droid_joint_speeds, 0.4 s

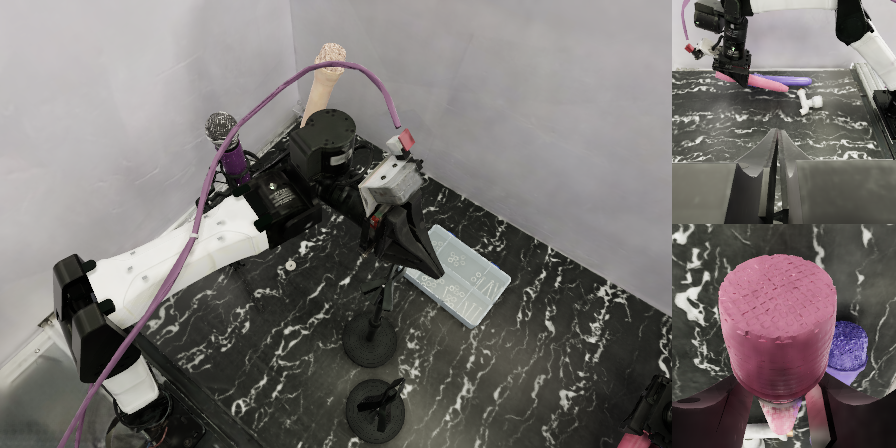R joints -11 139 131 -69 -3 -11, 488 -394 82, 24 0 -97, 1 -100 0, 35. L joints -17 103 100 1 75 2, 382 20 387, -3 -100 0, -100 3 2, 0. Camera 149 -3 853, 39 29 -87, 61 -79 0

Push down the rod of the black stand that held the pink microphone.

[0.00, -0.01, -0.26, 0.25, 0.00, 0.00, 1.00, -0.01, -0.06, -0.36, 0.28, -0.01, 0.00, 1.00]
